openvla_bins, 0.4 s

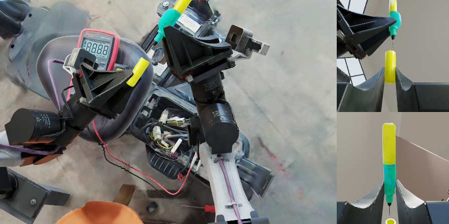R 3 -132 593, -27 -79 -55, -40 -43 81, 16. L -63 -59 612, 69 -66 -31, -63 -33 -70, 15. Camera 993, 0 -27 -96

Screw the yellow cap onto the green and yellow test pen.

128 128 128 128 128 128 0 131 123 127 128 128 128 25
